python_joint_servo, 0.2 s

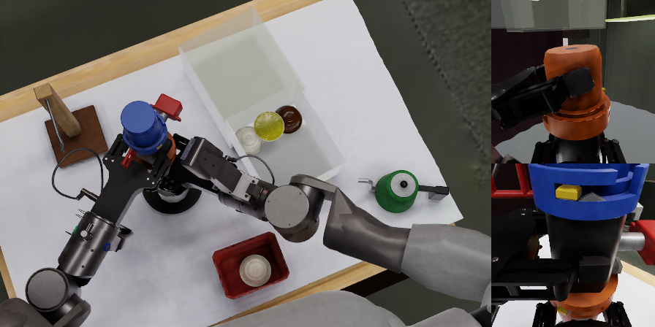R joints 5 28 -51 -94 22 5 -8, 427 29 146, 72 62 -33, 65 -76 -1, 52. L joints -50 49 104 -95 129 39 -13, 428 27 233, 64 -77 0, 77 64 0, 48. Camera 97 9 1214, 24 -10 -97, -39 -92 0
right.servo_j([0.095, 0.493, -0.885, -1.648, 0.391, 0.091, -0.139])
right.gripper.move(0.052)
left.servo_j([-0.868, 0.863, 1.819, -1.650, 2.251, 0.682, -0.220])
left.gripper.move(0.048)

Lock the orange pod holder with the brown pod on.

right.servo_j([0.086, 0.486, -0.892, -1.613, 0.361, 0.006, -0.140])
right.gripper.move(0.038)
left.servo_j([-0.868, 0.863, 1.822, -1.649, 2.249, 0.679, -0.217])
left.gripper.move(0.034)
